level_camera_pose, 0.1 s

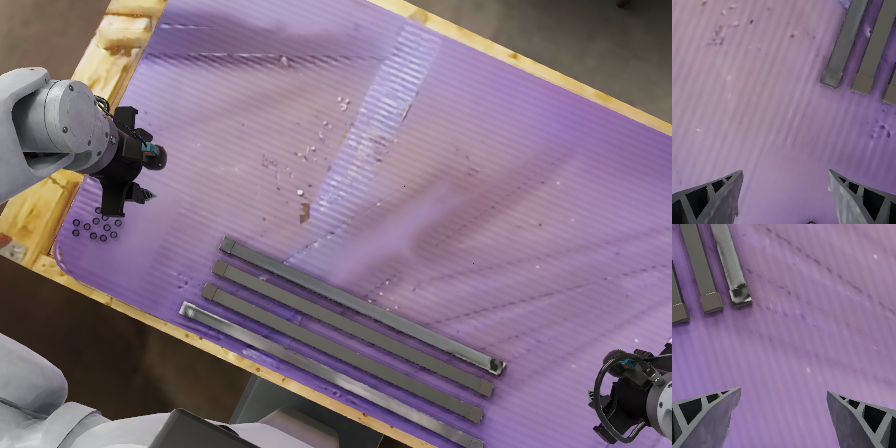R 350 1058 -9, -19 97 18, 69 0 72, 41. L -256 1059 261, 25 97 -2, -7 0 -100, 41. Camera 1247, 0 98 19, 100 0 0
R587765248481597518569500572041 L436765315525597498493500400041

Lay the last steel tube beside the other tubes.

done
